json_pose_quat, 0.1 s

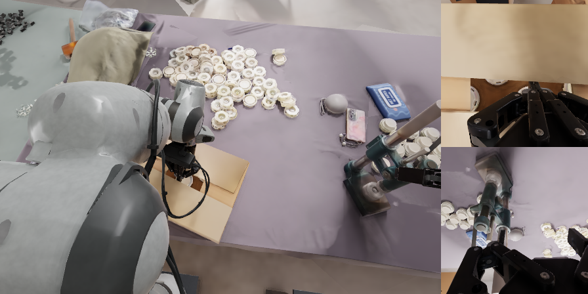R 341 -316 384, 44 -1 -90, 2 100 0, 87. L 357 255 103, -51 14 -85, 28 96 -1, 0. Camera 127 85 848, 45 5 -89, 12 -99 0
{"right": {"position": [0.341, -0.316, 0.384], "rotation": [0.226, 0.011, 0.974, -0.002], "gripper": 0.087}, "left": {"position": [0.357, 0.255, 0.103], "rotation": [0.271, -0.140, -0.952, -0.032], "gripper": 0.000}}

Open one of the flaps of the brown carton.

{"left": {"position": [0.345, 0.259, 0.127], "rotation": [0.269, -0.140, -0.952, -0.033]}}
